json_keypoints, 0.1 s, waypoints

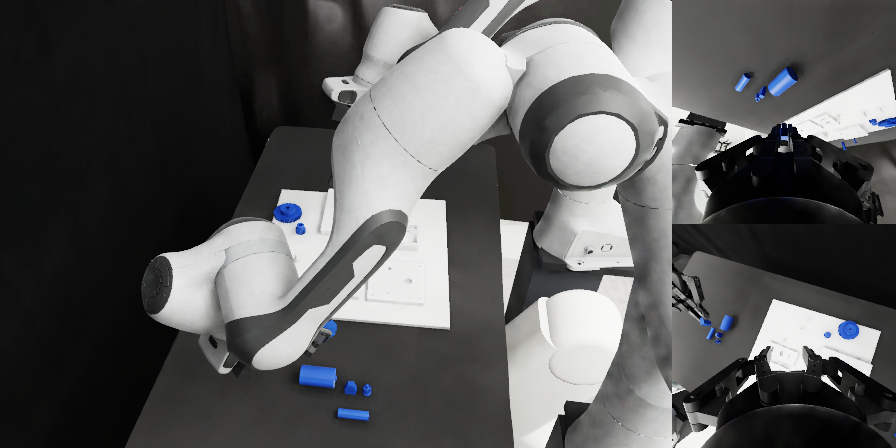R 472 -116 203, 29 28 -92, 41 -90 -15, 50. L 466 172 128, -49 -48 -73, 70 -71 0, 11. Camera 345 798 880, 11 -76 -64, -99 -15 0
{"right": {"points": [437.5, -149.2, 313.1, 457.4, -83.9, 208.3, 486.2, -147.1, 198.0]}, "left": {"points": [524.8, 230.3, 214.9, 477.3, 161.3, 127.6, 455.5, 183.4, 127.5]}}

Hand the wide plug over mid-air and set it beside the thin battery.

{"right": {"points": [444.1, -151.8, 310.0, 468.7, -89.9, 204.2, 491.7, -155.5, 194.4]}, "left": {"points": [530.1, 251.0, 207.0, 475.3, 189.4, 119.2, 461.8, 204.8, 119.3]}}
